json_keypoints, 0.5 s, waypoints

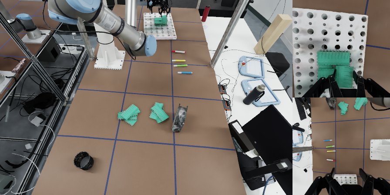R 433 20 456, 12 5 -99, -99 1 -12, 87. L 515 675 112, 9 -9 -99, 99 11 8, 60. Camera 419 -1140 1004, -3 57 -82, 100 7 1
{"right": {"points": [417.9, 14.9, 574.7, 485.9, 19.7, 462.3, 379.5, 21.0, 449.2]}, "left": {"points": [504.7, 685.7, 231.5, 554.5, 679.0, 115.4, 475.3, 670.6, 109.4]}}

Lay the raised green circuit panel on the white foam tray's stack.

{"right": {"points": [417.0, 15.7, 574.0, 485.0, 20.8, 461.7, 378.6, 21.8, 448.5]}, "left": {"points": [503.5, 689.0, 231.4, 536.4, 680.6, 114.1, 491.0, 675.8, 110.6]}}
